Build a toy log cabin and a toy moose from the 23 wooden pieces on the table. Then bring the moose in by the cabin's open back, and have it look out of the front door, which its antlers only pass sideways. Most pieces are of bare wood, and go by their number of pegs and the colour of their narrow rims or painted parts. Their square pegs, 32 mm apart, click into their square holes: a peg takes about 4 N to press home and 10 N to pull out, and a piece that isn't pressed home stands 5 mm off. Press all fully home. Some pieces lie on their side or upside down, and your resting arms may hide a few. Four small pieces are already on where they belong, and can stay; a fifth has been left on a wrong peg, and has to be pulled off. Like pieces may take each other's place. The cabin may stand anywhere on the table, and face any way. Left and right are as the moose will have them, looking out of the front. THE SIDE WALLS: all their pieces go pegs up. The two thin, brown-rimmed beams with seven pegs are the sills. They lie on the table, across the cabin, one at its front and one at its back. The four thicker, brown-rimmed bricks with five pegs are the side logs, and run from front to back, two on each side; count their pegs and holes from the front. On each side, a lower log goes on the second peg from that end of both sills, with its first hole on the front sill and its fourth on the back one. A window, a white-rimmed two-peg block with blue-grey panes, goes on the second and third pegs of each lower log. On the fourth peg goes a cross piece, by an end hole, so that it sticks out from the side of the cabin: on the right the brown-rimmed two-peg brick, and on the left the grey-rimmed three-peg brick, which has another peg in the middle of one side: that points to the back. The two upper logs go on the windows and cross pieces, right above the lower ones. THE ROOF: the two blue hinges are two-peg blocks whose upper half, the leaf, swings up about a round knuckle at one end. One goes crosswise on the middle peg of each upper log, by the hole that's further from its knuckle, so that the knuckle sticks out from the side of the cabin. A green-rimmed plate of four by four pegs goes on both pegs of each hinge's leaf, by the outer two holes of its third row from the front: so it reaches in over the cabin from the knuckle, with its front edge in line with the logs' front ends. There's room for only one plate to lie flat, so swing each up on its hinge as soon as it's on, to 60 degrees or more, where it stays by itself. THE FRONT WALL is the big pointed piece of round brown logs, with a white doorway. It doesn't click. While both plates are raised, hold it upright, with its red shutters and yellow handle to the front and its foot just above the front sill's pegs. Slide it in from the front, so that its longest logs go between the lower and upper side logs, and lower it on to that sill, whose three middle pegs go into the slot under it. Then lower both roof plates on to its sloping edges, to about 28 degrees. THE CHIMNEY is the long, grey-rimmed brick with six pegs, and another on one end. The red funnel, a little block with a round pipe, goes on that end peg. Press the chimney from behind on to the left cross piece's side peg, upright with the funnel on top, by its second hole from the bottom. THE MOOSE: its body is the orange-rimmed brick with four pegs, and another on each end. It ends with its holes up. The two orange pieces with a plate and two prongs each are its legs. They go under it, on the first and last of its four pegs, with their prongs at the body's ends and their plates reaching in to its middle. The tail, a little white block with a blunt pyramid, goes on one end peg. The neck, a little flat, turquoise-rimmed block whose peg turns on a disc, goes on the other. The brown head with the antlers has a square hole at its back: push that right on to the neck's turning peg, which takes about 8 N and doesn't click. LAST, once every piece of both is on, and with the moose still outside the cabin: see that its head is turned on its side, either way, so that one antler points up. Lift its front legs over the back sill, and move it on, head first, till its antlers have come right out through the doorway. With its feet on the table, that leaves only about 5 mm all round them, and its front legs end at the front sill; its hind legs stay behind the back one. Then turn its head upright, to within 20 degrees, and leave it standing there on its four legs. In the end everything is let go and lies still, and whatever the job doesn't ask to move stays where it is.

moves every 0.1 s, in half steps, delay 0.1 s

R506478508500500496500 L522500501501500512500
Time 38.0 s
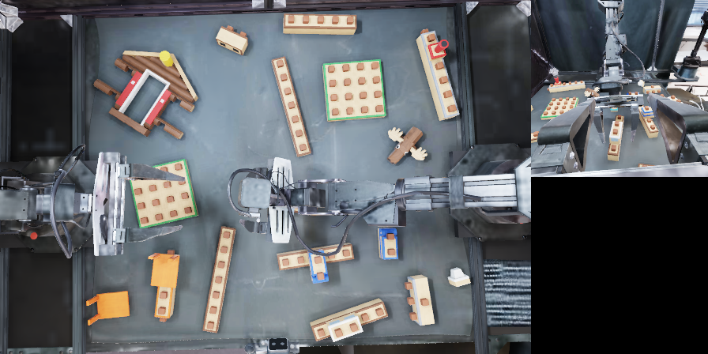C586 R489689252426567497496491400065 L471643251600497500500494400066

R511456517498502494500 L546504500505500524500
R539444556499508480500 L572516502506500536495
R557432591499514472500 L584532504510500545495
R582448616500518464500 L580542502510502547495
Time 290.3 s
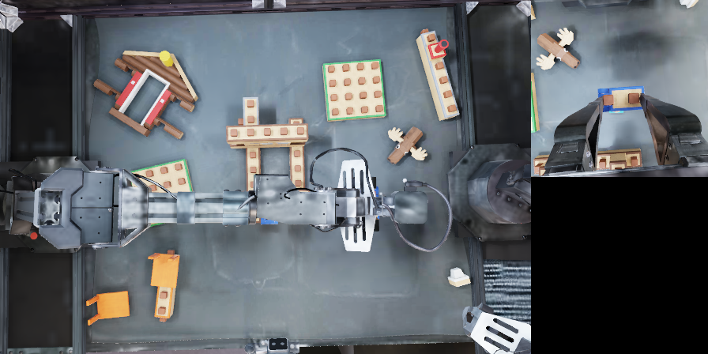C586 R594666201500600500588500453057 L548680256555583502502500400045

L399432595
L395438591
L389444587
L384446582
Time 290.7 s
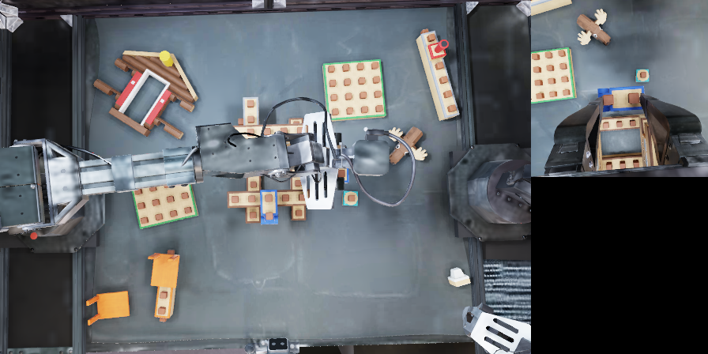C586 R594666201500600500588500453057 L531669272556583501502500400045

L380454572498500496490
L377460566
L389480552498498496490
L402498539
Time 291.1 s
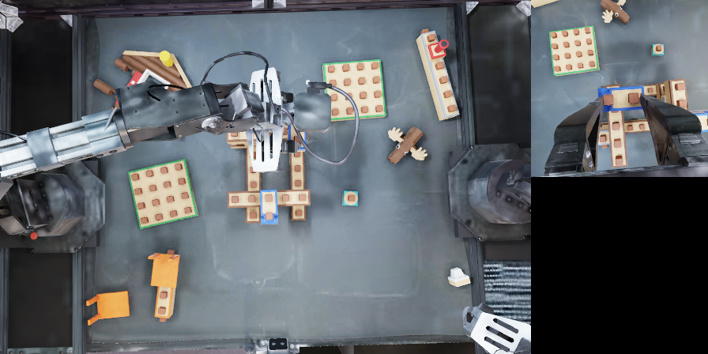C586 R594666201500600500588500453057 L510661285558581502502501400045

L437526521498496500490
L465542510
L486546503
L494544500
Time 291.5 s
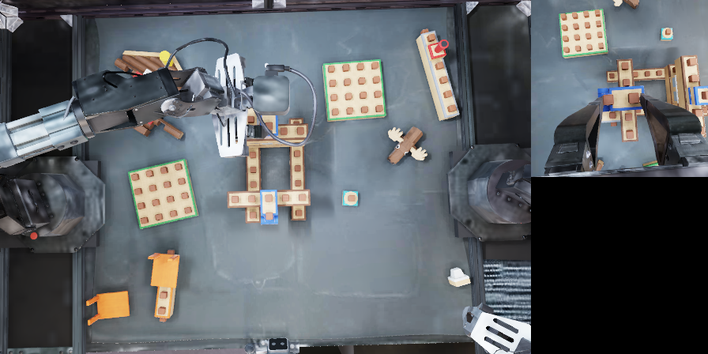C586 R594666201500600500588500453057 L502665288559581503503501400045

L496532500
L496524500
L498518500
L498516500
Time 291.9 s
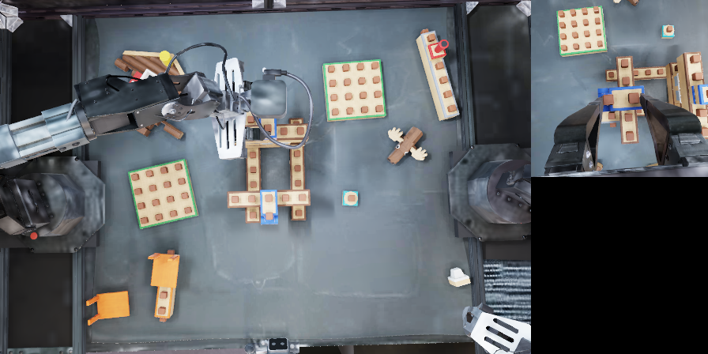C586 R594666201500600500588500453057 L502667288559581503503501400045

L498516500
L498516502
L498512500
L498508502
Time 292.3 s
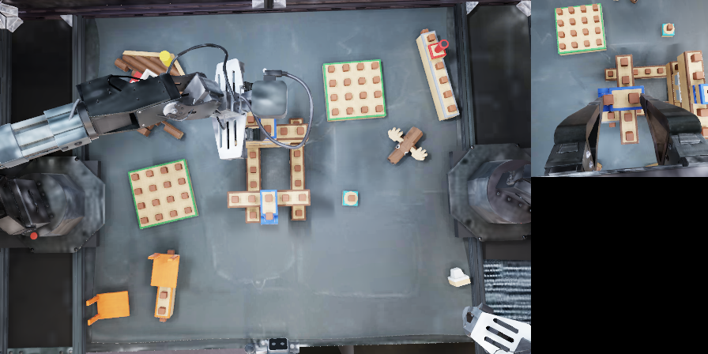C586 R594666201500600500588500453057 L502668288558581502503500400045

L500504498
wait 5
L498504502
L496506506502500498490
L496508506
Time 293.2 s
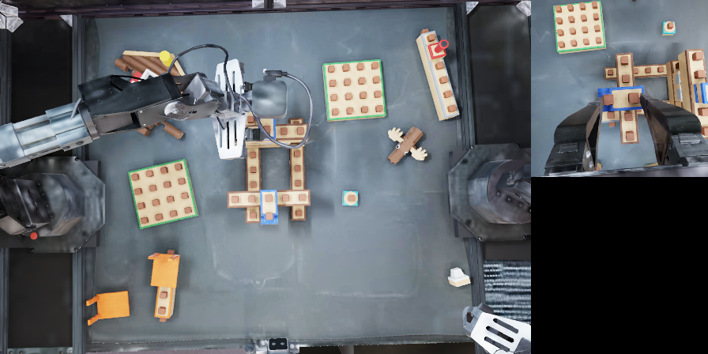C586 R594666201500600500588500453057 L502669288558581502503501400045

L498506504
L500500504
hold
hold
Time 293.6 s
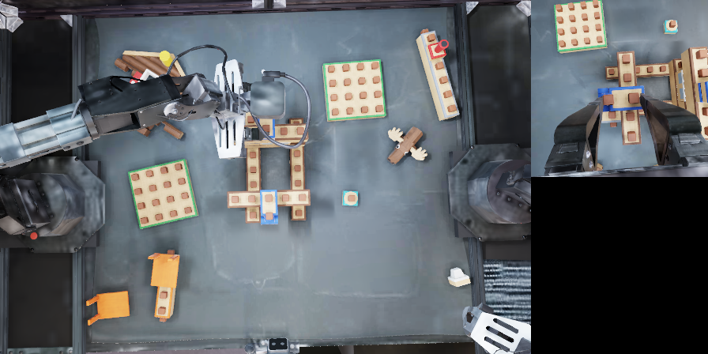C586 R594666201500600500588500453057 L501670288559581503503501400045

hold
L498502504
L498502506
L498504504
L500506502
L502510500
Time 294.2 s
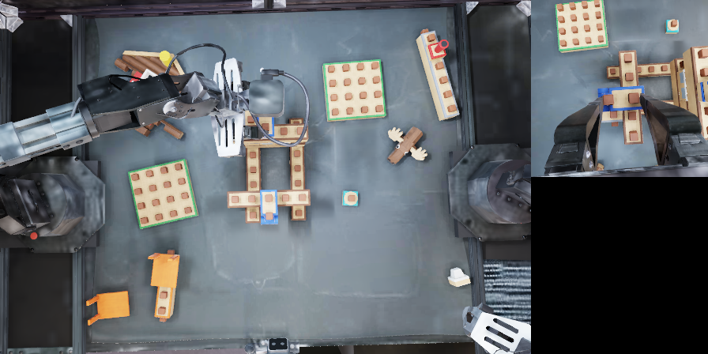C586 R594666201500600500588500453057 L501671289559581503503501400045

L502512500
L502510500
L500510500
L498506500
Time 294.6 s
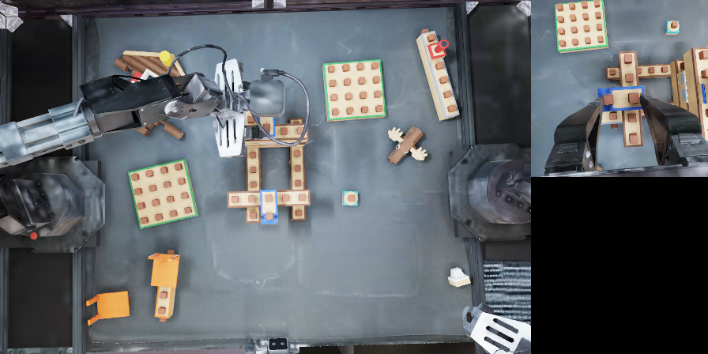C586 R594666201500600500588500453057 L502672289559581503504500400045

L498504500
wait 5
L498508500
L496514498500500502490
L496520498
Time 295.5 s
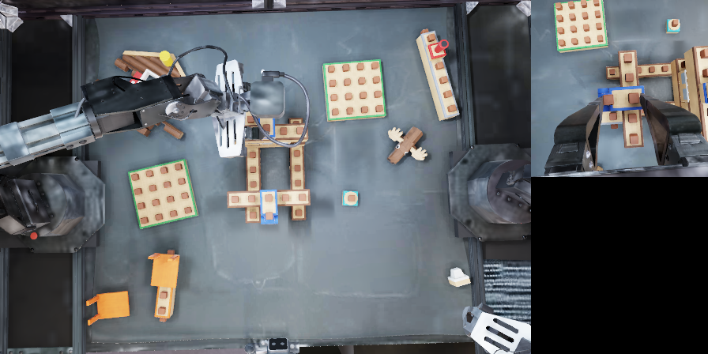C586 R594666201500600500588500453057 L502672289559581503504501400045

L492526498498502504490
L492528498498502506490
L490528497498500508490
L490528497498502508490
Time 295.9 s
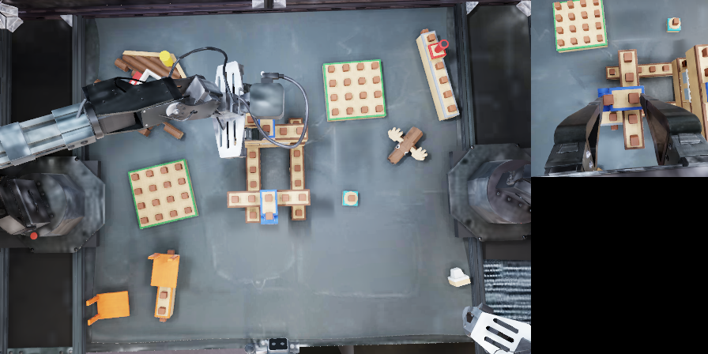C586 R594666201500600500588500453057 L502673289559580503503501400045

L490526497498500508490
L490524497498502506490
L492524498498500506490
L494514500498500504490
L498504500498500502490
L498500500498500502490
L500496502498498500490
L500496500
L500496502
L500496500
L500496500
L500496500
L500496500
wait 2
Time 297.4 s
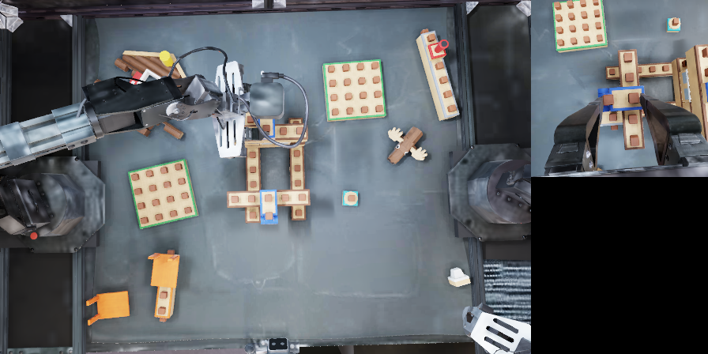C586 R594666201500600500588500453057 L502673289559580503503501400045

hold
hold
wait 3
L502498500502500500514
L500498500502500500509
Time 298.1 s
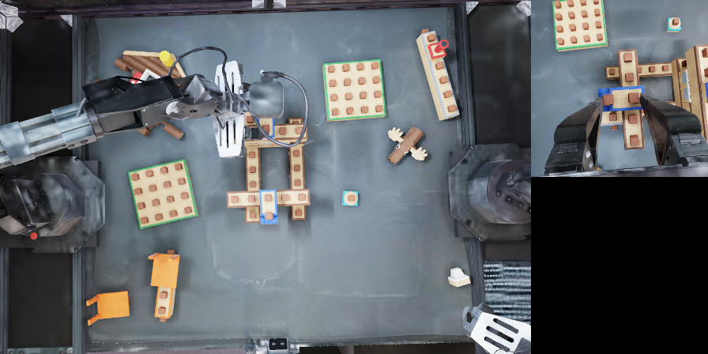C586 R594666201500600500588500453057 L501674289559581503504500400045

L502496500502500500508
L502496498
L504494498
L504494498
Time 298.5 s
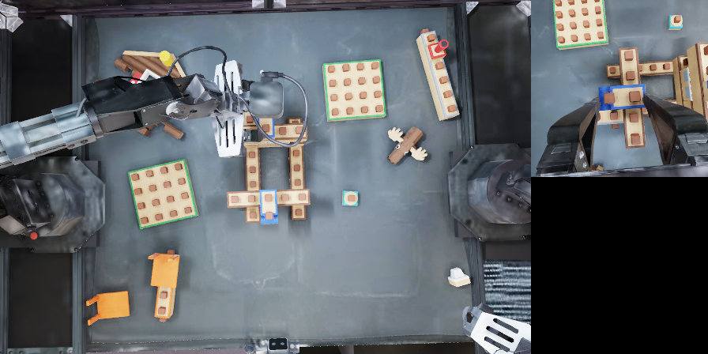C586 R594666201500600500588500453057 L501674289558581503504501400054

L504496498
L502498498
L490482497
L476464499
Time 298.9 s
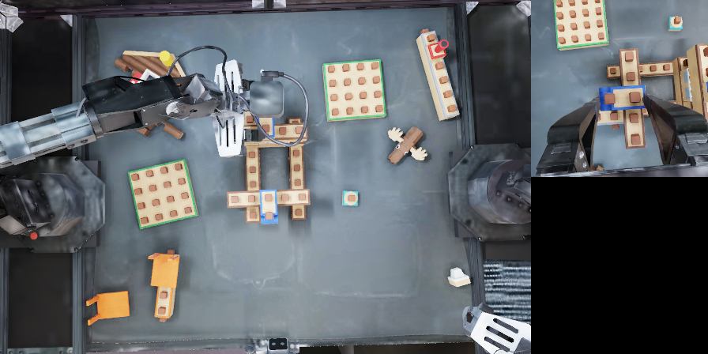C586 R594666201500600500588500453057 L501673289558581503504501400054

L449456519506508506500
L430462545513516515500
L410490580521522527500
L405516595522528535500
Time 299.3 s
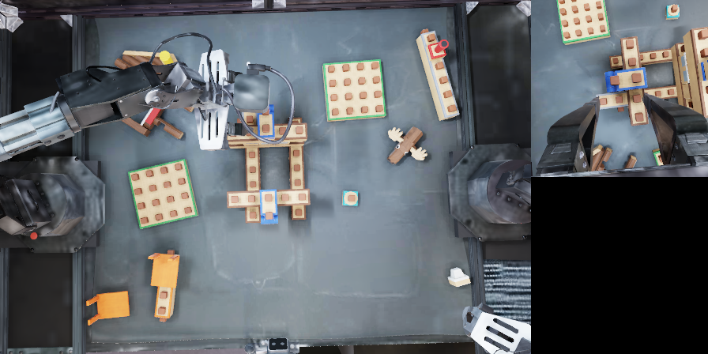C586 R594666201500600500588500453057 L491667295552585504495508400054

L399536599520530541494
L395550599516530545494
L391556593510530545500
L387558588506530544500
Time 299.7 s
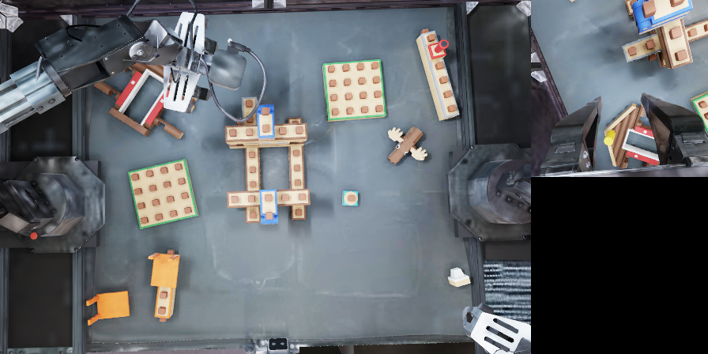C586 R594666201500600500588500453057 L473673312531595506472515405049

L384562578500530544500
L382562572494530544500
L399562557492524536500
L414560546490518530500
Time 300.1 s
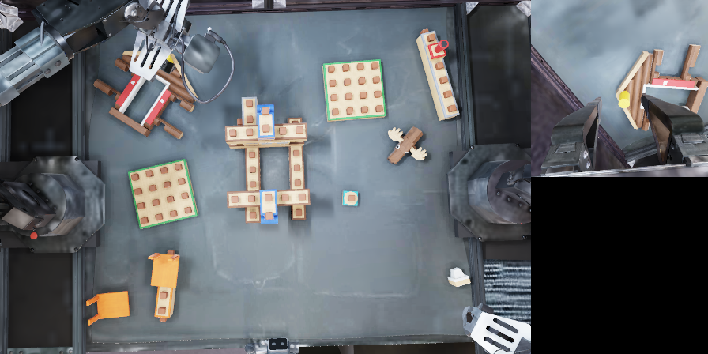C586 R594666201500600500588500453057 L454682325508600502453506412049

L445560525493512520500
L465556512495508512500
L482550501496506506500
L486548495496502504500
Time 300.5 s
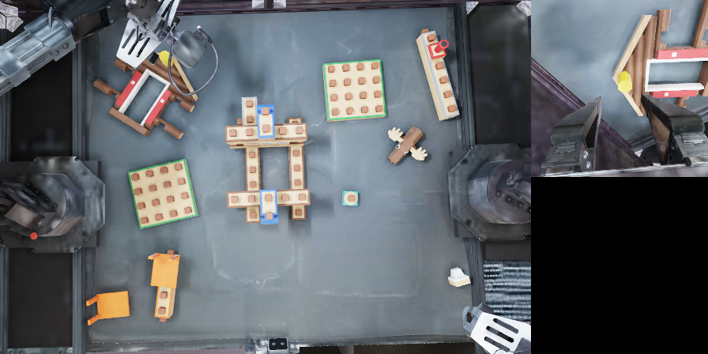C586 R594666201500600500588500453057 L449690330501600501447502415049

L484536493494500504500
L488524491496500504500
L489516489494502504500
L489516489494502504500
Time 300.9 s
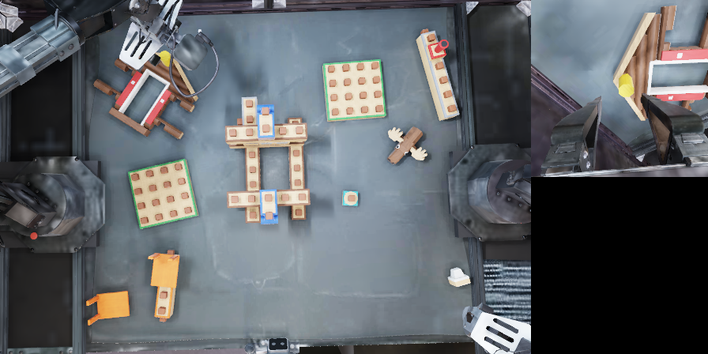C586 R594666201500600500588500453057 L448692330501600501447502415049

L488516491496500504500
L488516491
L490512492
L494506496
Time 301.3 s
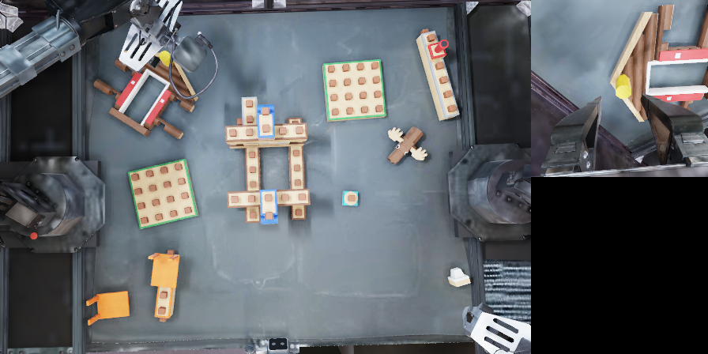C586 R594666201500600500588500453057 L447694329500600500447500415049

L496504498
hold
hold
hold
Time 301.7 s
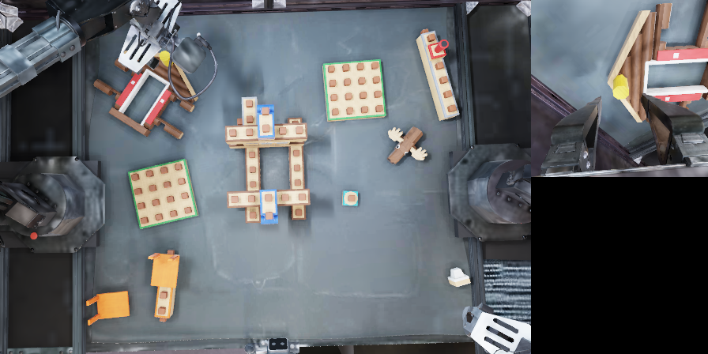C586 R594666201500600500588500453057 L447694329500600499447499415049

hold
L500512498500502500500
L498526496
L498532496498502502500
L500522496
L500518498
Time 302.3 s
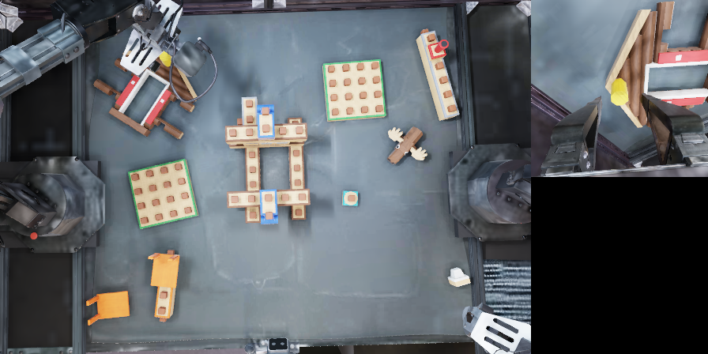C586 R594666201500600500588500453057 L446698328499600498447498415049

L500516498
L502518498
L502518498
L502518498
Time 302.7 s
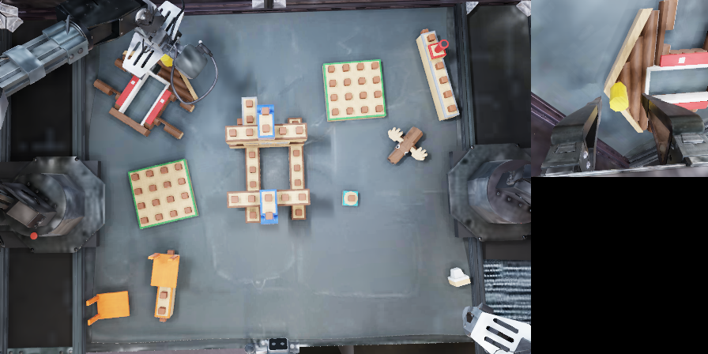C586 R594666201500600500588500453057 L446701328499600498447498415049

L502512498
L504504502
L506500504502500498500
L506498504
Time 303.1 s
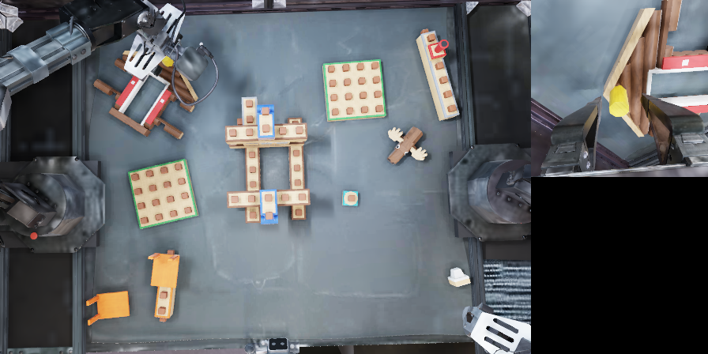C586 R594666201500600500588500453057 L446703328499600498447498415049

L506498504
hold
hold
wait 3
L502498500500500498460
